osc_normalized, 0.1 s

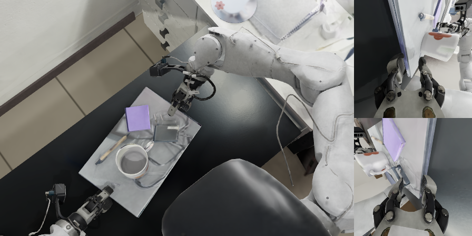R 424 -162 9, -14 70 -70, 16 -69 -71, 46. L 348 152 13, 17 -84 -52, 11 -51 86, 34. Camera 174 28 1206, 18 -15 -97, -63 -78 0

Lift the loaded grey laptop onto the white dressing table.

[0.000, 0.000, 0.000, 0.000, 0.000, 0.000, 0.26, 0.000, 0.004, 0.011, -0.056, -0.007, 0.012, 0.50]
